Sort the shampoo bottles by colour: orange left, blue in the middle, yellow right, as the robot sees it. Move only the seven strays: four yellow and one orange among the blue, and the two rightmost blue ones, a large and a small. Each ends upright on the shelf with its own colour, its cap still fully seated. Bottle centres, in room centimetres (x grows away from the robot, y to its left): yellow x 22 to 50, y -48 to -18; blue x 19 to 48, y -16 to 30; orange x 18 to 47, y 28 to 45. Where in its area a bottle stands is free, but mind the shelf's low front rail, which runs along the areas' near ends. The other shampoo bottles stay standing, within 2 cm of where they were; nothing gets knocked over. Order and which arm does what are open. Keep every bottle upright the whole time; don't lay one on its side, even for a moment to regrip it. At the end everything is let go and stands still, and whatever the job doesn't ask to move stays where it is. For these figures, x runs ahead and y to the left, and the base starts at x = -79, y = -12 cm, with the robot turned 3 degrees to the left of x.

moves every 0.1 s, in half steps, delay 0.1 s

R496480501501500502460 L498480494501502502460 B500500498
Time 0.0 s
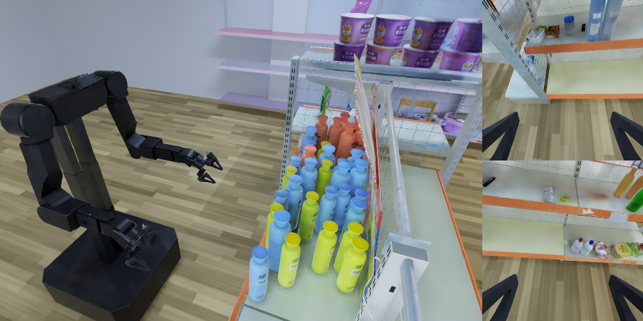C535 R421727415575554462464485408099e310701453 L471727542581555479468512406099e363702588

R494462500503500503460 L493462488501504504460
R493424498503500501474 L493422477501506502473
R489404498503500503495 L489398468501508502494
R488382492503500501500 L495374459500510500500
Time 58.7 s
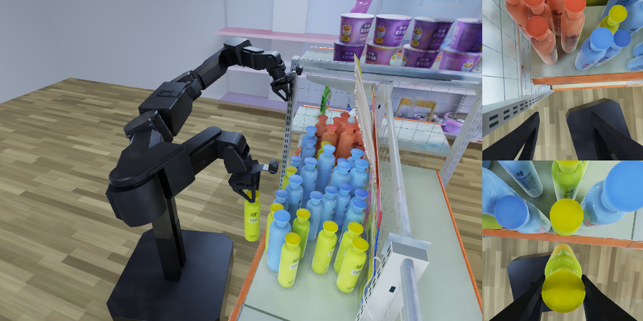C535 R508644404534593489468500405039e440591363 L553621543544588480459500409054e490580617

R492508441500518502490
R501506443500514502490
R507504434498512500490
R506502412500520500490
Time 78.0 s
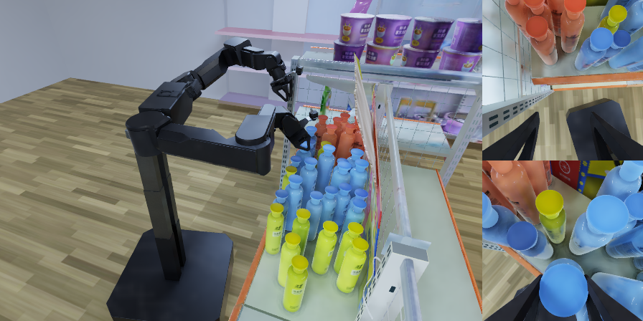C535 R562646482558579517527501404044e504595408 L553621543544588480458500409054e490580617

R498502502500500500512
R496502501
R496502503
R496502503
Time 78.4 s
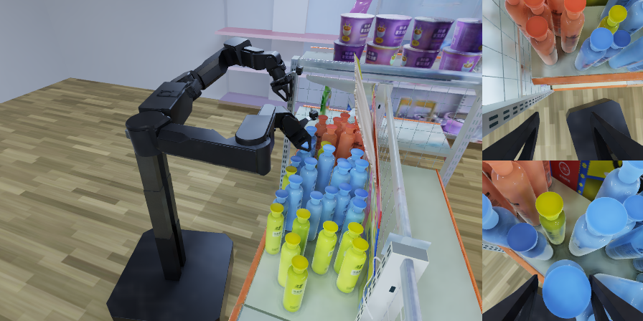C535 R562645482559579517527500404055e504594408 L553621543544588480458500409054e490580617

hold
R498476502
R500450502
R517430510500502498500
R534424516500506498500
R548452526500510502500
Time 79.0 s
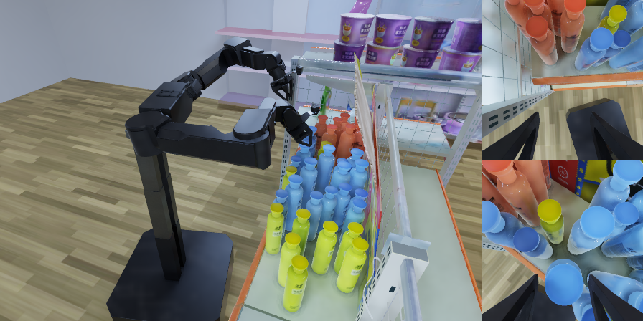C535 R563638481558580515526500403055e504590409 L553621543544588480458500409054e490580616

R553472537501508504500
R557490537499510506500
R561496530499514504500
R539496519498510502500
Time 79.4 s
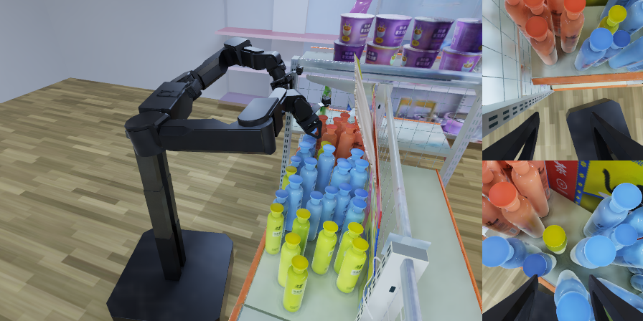C535 R572634487555582512520501402055e507586418 L553621543544588480458500409054e490580616

R532506516499510504500
R532510514499510504500e516512540
R535512520499510504500e516514546
R521514519
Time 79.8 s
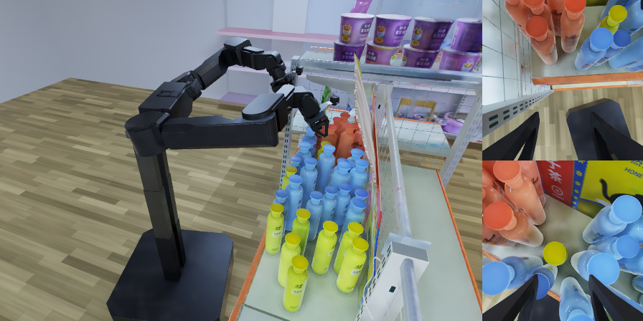C535 R579634489554584507513500401055e509586426 L553621543544588480458500409054e490580616

R516516514501504504500
R515516510500504502500
R514518514500504502500
R510520517501504504500
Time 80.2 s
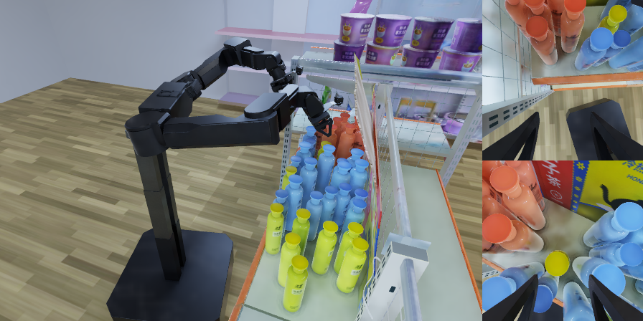C535 R583635491554584506510500400055e511587431 L553621543544588480458500409054e490580617

R512518515
R512516513500504502500
R512518511
R506516511
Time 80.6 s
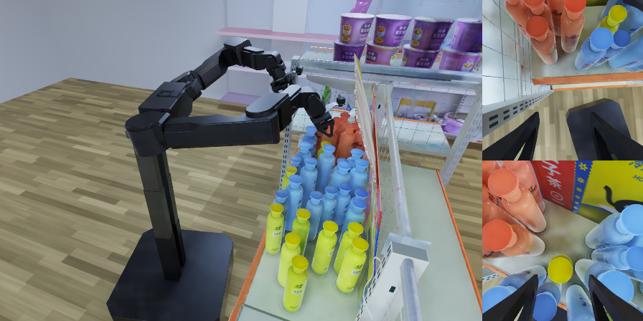C535 R585637492553584505507501400055e512588434 L553621543544588480458500409054e490580617

R501514510
R499512508
R499510508
R499512508
R499510508
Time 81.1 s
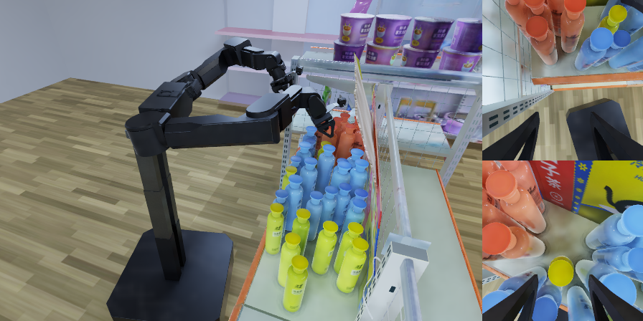C535 R586637493553584505507501400055e512589435 L553621543544588480458500409054e490580617

R497510506
R498506502
hold
hold
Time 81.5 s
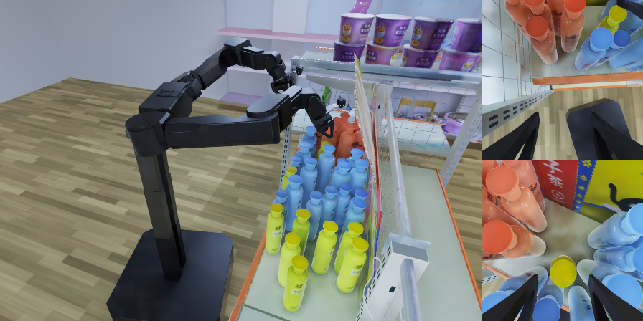C535 R586638493553585505507501400055e512590435 L553621543544588480458500409054e490580617

hold
R502518502
R502536502
R500550502
R500544500
R502530500498500502500
